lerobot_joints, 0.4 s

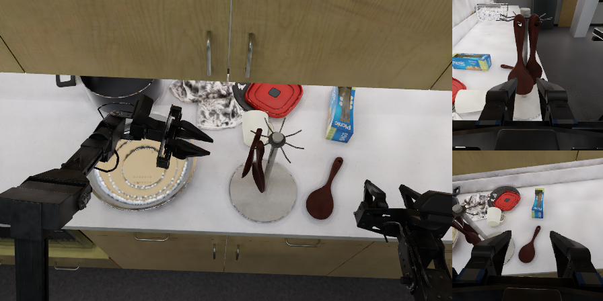R joints -1 -32 58 1 -1 3, 350 -300 353, 90 -3 -44, -7 -100 -7, 60. L joints -4 47 -13 -81 87 125, 484 50 233, -11 -98 -15, -99 11 2, 29. Camera 59 4 1021, 47 0 -88, 4 -100 2
{"right_j1.pos": -1.2, "right_j2.pos": -32.5, "right_j3.pos": 58.2, "right_j4.pos": 1.3, "right_j5.pos": -0.7, "right_j6.pos": 2.9, "right_grip.pos": 93, "left_j1.pos": -4.5, "left_j2.pos": 46.8, "left_j3.pos": -13.0, "left_j4.pos": -81.4, "left_j5.pos": 86.5, "left_j6.pos": 124.7, "left_grip.pos": 44}

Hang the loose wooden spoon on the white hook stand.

{"right_j1.pos": -0.4, "right_j2.pos": -6.2, "right_j3.pos": 41.0, "right_j4.pos": -4.2, "right_j5.pos": 14.1, "right_j6.pos": 15.3, "right_grip.pos": 92, "left_j1.pos": -1.2, "left_j2.pos": 40.4, "left_j3.pos": -4.7, "left_j4.pos": -79.4, "left_j5.pos": 84.1, "left_j6.pos": 126.4, "left_grip.pos": 44}
